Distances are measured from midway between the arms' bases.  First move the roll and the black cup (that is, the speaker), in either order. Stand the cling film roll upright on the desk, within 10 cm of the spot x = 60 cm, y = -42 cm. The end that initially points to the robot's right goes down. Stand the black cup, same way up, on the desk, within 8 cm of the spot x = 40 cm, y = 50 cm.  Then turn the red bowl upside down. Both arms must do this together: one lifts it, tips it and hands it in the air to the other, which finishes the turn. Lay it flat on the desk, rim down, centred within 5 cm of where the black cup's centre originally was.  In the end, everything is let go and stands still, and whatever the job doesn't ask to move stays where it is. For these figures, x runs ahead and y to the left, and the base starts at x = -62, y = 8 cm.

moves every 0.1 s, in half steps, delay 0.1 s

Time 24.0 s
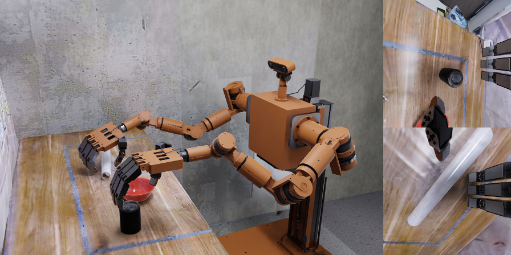C520 R395715708509592539599498484074e503694765 L457682586503598517466517407121e584684577 E500519

R488514497502500501494
R492506499500500500479
R496502498500500500476
R498500499500500500479
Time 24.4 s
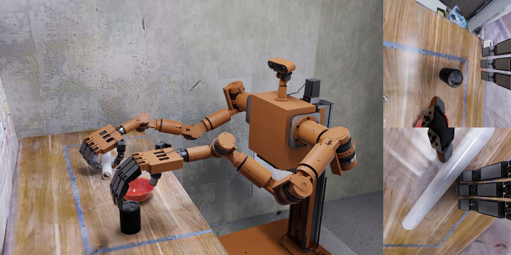C520 R393717707508591540599498484046e502694766 L457682586503598517466517407121e584684577 E500519

R500500500500500500475
hold
hold
hold
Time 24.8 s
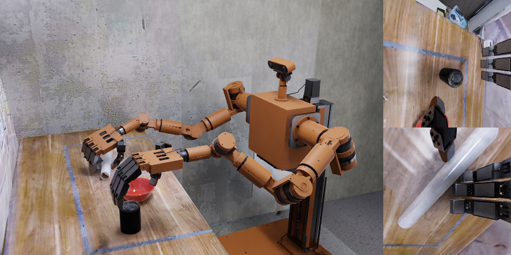C520 R393717707508591540599498484021e502694766 L457682586503598517466517407121e584684577 E500519

hold
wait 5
R497488501
R497478501
R498474499
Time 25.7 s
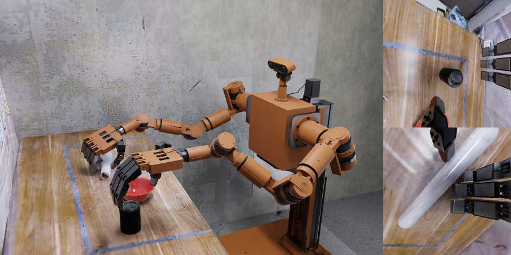C520 R393716707509591540599497484021e502693766 L457682586503598517466517407121e584684577 E500519

R496474498
R496474500
R497474501
R497474501
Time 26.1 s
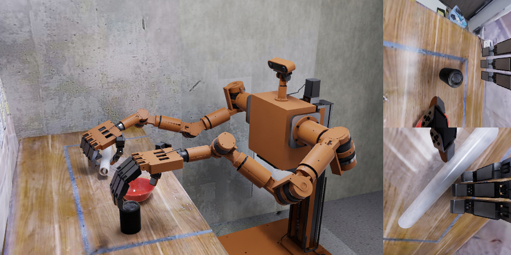C520 R392710707509591539599498484021e501690765 L457682586503598517466517407121e585684577 E500519

R497474501
R497474501
R496474498
R496472498
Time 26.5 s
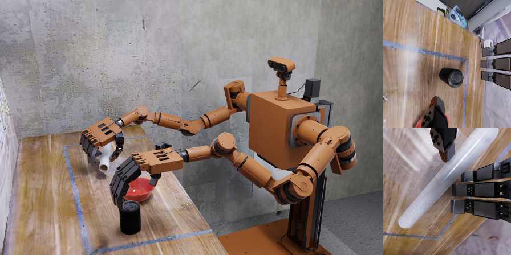C520 R392706707509591540599498484021e500686765 L457682586503598517466517407121e585683577 E500519

R498472499
R497484501
R497496501e498488504 L500508500
L500508500
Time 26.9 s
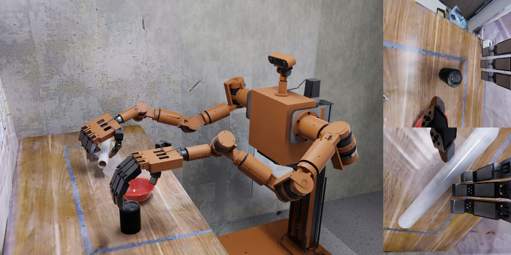C520 R391702708509591540599498484021e500682765 L457681586503598517466517407121e586681577 E500519

L500508500
L500506500
hold
hold
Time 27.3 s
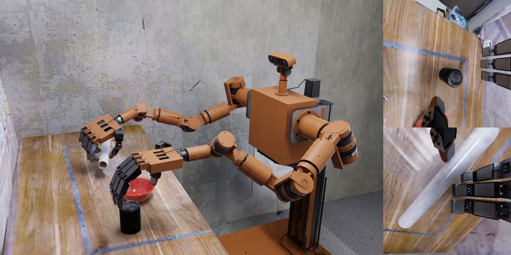C520 R392703707509591540599497484021e500682766 L457682586503598517466517407121e586681577 E500519

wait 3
R498492510493502501500
R495486520486506502500
R493486525483506503500
R494488524483506503500
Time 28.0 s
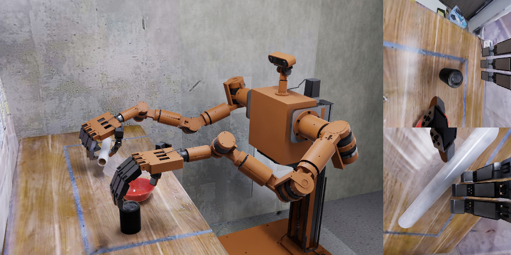C520 R391700710508594532598498482021e501685766 L457682586503598517466517407121e586681577 E500519

R494486524483506503500
R494486524483506503500
R498492514490504502500
R498490514490504502500
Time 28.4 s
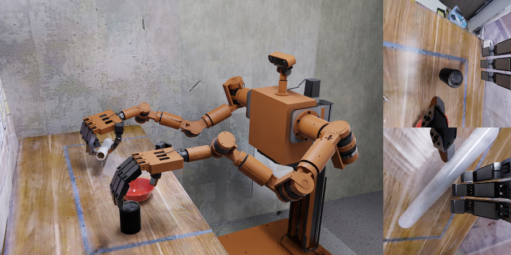C520 R389698715507597522597498478021e503690768 L457682586503598517466517407121e586681577 E500519

R495486520486506502500
R496490514490504502500
R496490514492504503500
R494486517488504503500
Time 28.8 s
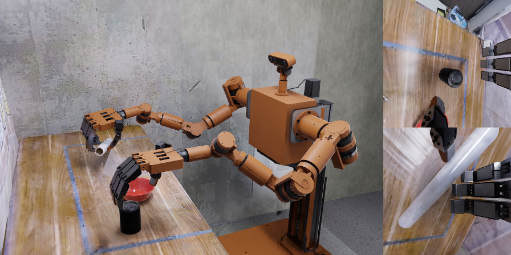C520 R388696718506599515597498475021e504693769 L457682586503598517466517407121e586681577 E500519

R493482521486506502500
R495482520484506502500
R495480520485504504500e503518517
R495480520485504504500e503518519
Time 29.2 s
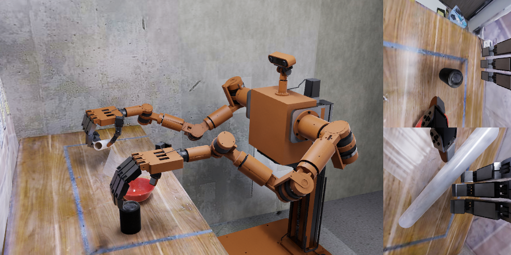C520 R387692722504600503596497471021e505695770 L457682586503598517466517407121e586681577 E500519

R495480522486506502500
R495480522486506502500
R495482522488506503500
R495482520486506502500
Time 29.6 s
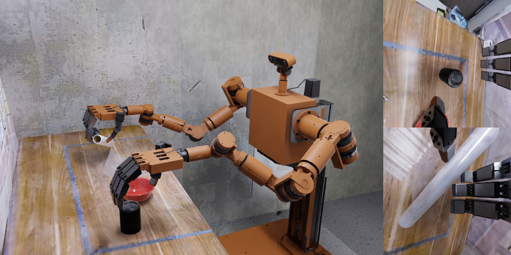C520 R386688727501600493595496468021e506698772 L457682586503598517466517407121e586681577 E500519

R494480519486506502500
R494480519485504504500
R495480522485504504500
R495480520486506502500
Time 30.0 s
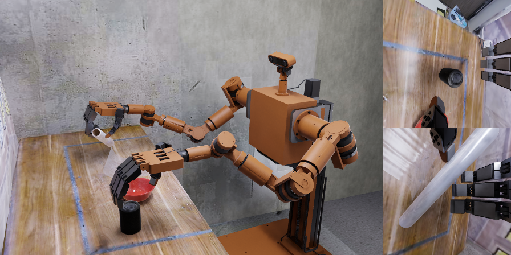C520 R385684731499598483594495465021e507700773 L457682586503598517466517407121e586681577 E500519

R497488512493504501500
R497488512490502502500e501510513
R496484518488504503500e502512516
R495482520486506502500
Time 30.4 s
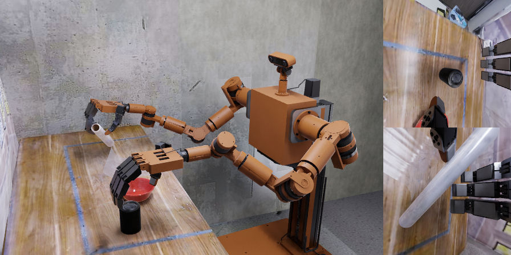C520 R384682734496597475592494462021e508702774 L457682586503598517466517407121e586681577 E500519

R495480522486506502500
R495480522485506504500
R495482522485506504500
R497490512490502502500
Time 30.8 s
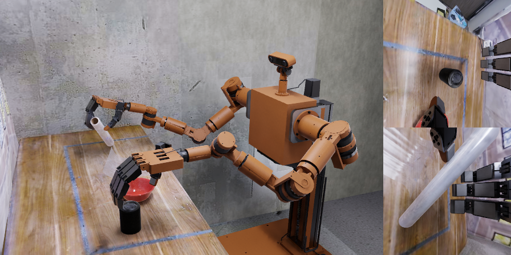C520 R382678739492594466591493458021e509703775 L457682586503598517466517407121e586681577 E500519

R497490512490502502500
R494484517486504502500
R495482522484506502500
R495482522483506503500
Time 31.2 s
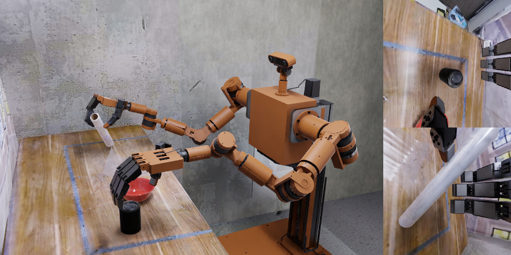C520 R381675743489590458589490456021e510704775 L457682586503598517466517407121e586681577 E500519

R497490512490504502500
R497490512488502501500
R495488520486504502500e504506506
R497490512490504502500e502506505
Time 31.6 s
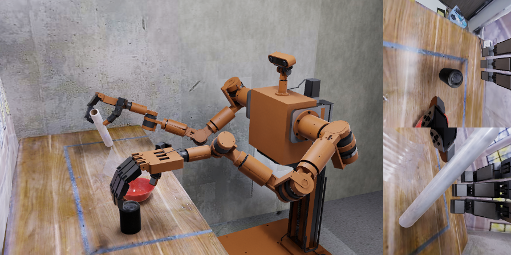C520 R380673746486586450588488455021e510704774 L457682586503598517466517407121e586681577 E500519

R496490514490504502500
R495488520486504502500
R498490514488502501500
R496490514488504501500
